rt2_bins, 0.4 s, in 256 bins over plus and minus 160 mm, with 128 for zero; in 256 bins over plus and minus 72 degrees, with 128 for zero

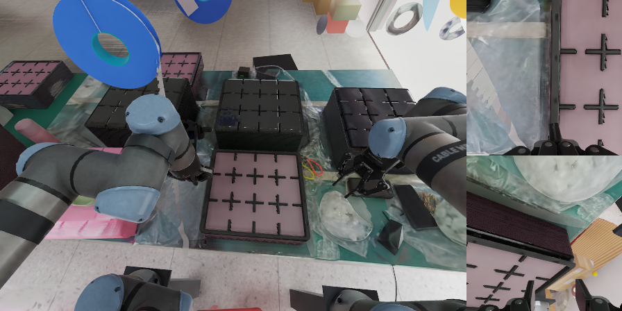R 327 -279 205, -41 51 -76, -84 -54 9, 43. L 311 159 238, 9 0 -100, 2 -100 0, 0. Camera 76 -1 764, 53 9 -84, 8 -100 -5

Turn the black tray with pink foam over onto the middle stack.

0 149 145 97 114 196 69 127 128 128 128 128 128 128 255
